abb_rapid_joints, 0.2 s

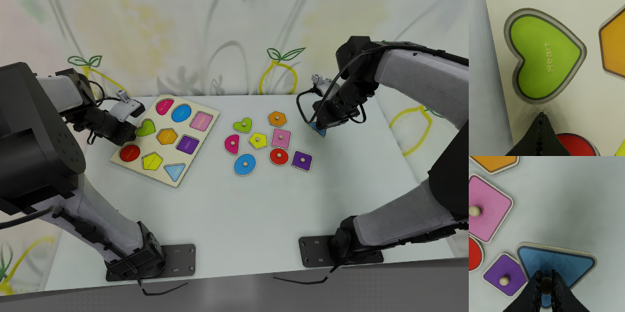R joints -1 93 70 -58 -3 -17, 319 -227 91, 14 5 -99, 27 -96 -1, 10. L joints 24 106 66 -41 17 56, 344 324 23, 25 -22 -94, -57 -82 4, 0. Camera -29 58 578, 47 -6 -88, -6 -100 4
T_ROB_R: MoveAbsJ [-1.0,93.2,69.5,-57.7,-2.8,-17.0], vmax, fine, tool0;
T_ROB_R: g_MoveTo 9.8;
T_ROB_L: MoveAbsJ [23.8,105.8,65.9,-41.1,17.4,56.4], vmax, fine, tool0;
T_ROB_L: g_MoveTo 0.0;

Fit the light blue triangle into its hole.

T_ROB_R: MoveAbsJ [5.5,89.8,68.9,-60.3,-0.9,-7.3], vmax, fine, tool0;
T_ROB_R: g_MoveTo 0.0;
T_ROB_L: MoveAbsJ [23.5,106.4,65.2,-38.8,16.4,56.4], vmax, fine, tool0;
